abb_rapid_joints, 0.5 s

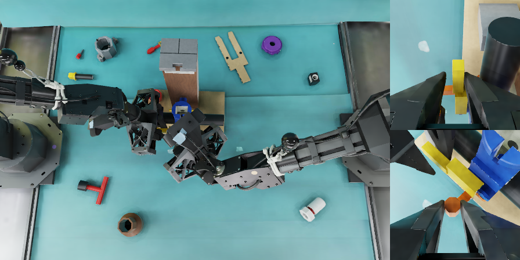R joints 12 25 9 -55 47 97, 9 45 70, 50 46 -73, 67 -75 -2, 13. L joints 8 1 35 174 -35 13, 37 96 62, -2 -32 -95, 100 -4 -1, 16. Camera -158 -3 784, 26 2 -96, 0 -100 -2
T_ROB_R: MoveAbsJ [12.1,25.0,9.0,-54.6,46.5,97.4], vmax, fine, tool0;
T_ROB_R: g_MoveTo 13.2;
T_ROB_L: MoveAbsJ [8.1,1.5,35.5,174.4,-34.7,13.4], vmax, fine, tool0;
T_ROB_L: g_MoveTo 16.0;

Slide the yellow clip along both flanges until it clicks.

T_ROB_R: MoveAbsJ [12.1,25.0,9.0,-54.7,46.5,97.4], vmax, fine, tool0;
T_ROB_R: g_MoveTo 0.0;
T_ROB_L: MoveAbsJ [8.5,0.0,38.9,172.9,-29.8,14.7], vmax, fine, tool0;
T_ROB_L: g_MoveTo 16.2;
